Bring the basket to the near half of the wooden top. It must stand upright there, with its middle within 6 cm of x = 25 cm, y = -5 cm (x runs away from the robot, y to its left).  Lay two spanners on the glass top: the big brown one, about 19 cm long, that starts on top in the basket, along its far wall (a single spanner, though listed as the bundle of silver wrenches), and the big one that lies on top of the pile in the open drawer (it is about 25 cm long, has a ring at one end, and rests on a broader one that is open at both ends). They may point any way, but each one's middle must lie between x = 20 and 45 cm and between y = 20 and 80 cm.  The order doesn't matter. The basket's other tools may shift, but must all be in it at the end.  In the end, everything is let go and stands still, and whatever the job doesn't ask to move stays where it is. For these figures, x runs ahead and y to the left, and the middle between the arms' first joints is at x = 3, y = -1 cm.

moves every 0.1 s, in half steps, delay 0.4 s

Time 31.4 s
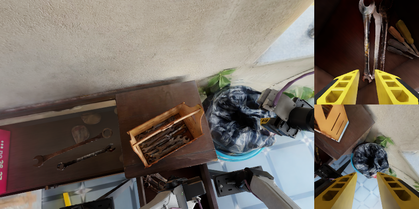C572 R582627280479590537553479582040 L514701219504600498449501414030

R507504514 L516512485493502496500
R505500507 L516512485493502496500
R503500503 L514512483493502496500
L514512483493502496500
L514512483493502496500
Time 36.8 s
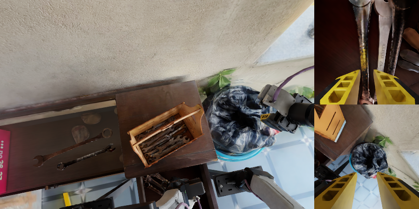C572 R583628284479591537554479582040 L516719217502600496447498415025

L506498508
L505498507
L505498507
L505498507
L505498507
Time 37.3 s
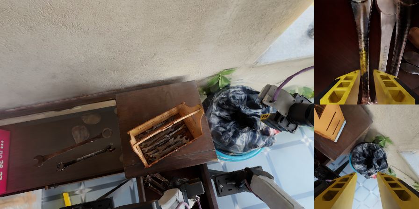C572 R583628284479591537554479582040 L516721217502600496447498415025

L505498507
L505498507
L502500504
hold
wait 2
L499500502500498500491
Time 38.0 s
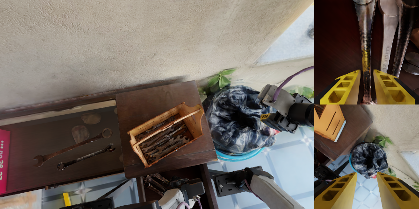C572 R583628284479591537554479582040 L517720217502600498447500415025

L497500500500498500491
L497500500500500500485
L497500500500500500488
L497500500500500500489
L497500500500500500494
L497500500500500500494
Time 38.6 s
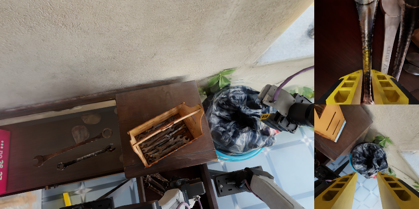C572 R583628284479591537554479582040 L517720217502600499448500415016

L497500500500500500494
hold
hold
hold
L496478499
